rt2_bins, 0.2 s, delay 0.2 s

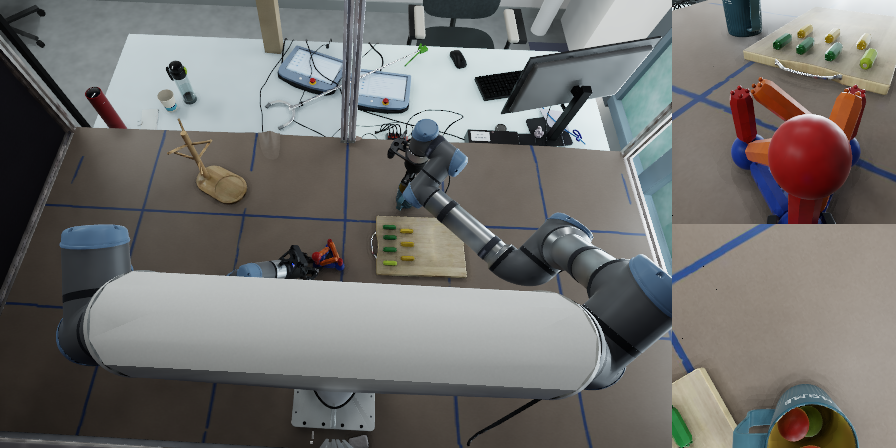R 698 -241 144, 1 0 -100, 86 -51 0, 33. L 400 90 20, 39 -67 -63, -86 -50 0, 34. Camera -144 5 1489, 44 1 -90, 4 -100 1

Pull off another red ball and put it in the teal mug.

0 128 128 128 128 128 128 255 128 128 128 128 128 128 254
